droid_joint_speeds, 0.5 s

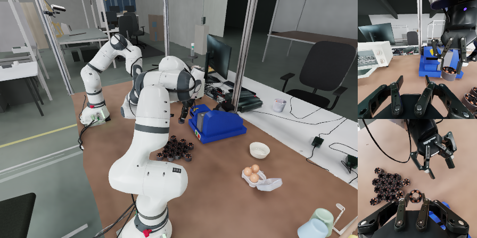R joints 51 34 -10 -89 24 116 -116, 447 -21 149, -25 14 -96, 53 84 -2, 44. L joints -1 47 -63 -138 132 86 -141, 426 99 135, 96 -7 -29, -8 -100 -1, 70. Camera -126 -927 853, 43 71 -55, 86 -52 0

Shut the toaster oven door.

[0.08, -0.08, -0.06, -0.19, 0.11, 0.29, 0.62, 0.96, 0.15, -0.01, 0.08, -0.12, -0.02, -0.07, -0.15, 0.50]
